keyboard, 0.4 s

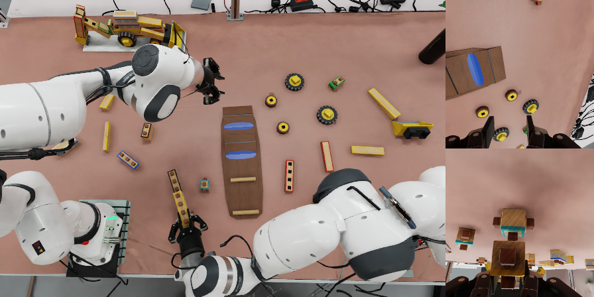R -163 977 75, -30 51 81, -93 2 -35, 32. L -26 768 471, 43 84 33, 2 -38 93, 44. Camera 1057, -2 95 31, 100 3 0

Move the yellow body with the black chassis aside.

R> f5 s1 x32
